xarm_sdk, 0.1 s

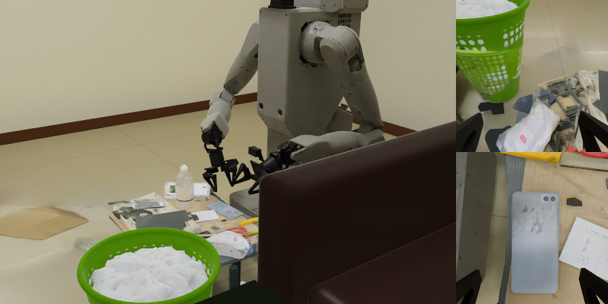R 332 -46 101, -3 38 -93, 99 11 1, 89. L 450 247 239, 93 0 -38, 0 -100 1, 89. Camera 1364 1494 927, -53 -78 -34, -83 56 0
right.set_servo_cartesian([332.3, -46.4, 100.9, 179.3, -22.2, 96.6])
right.set_gripper_position(838)
left.set_servo_cartesian([449.6, 247.1, 239.1, 179.0, -67.8, 1.1])
left.set_gripper_position(839)

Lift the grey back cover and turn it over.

right.set_servo_cartesian([332.3, -46.4, 100.4, 179.4, -22.1, 96.6])
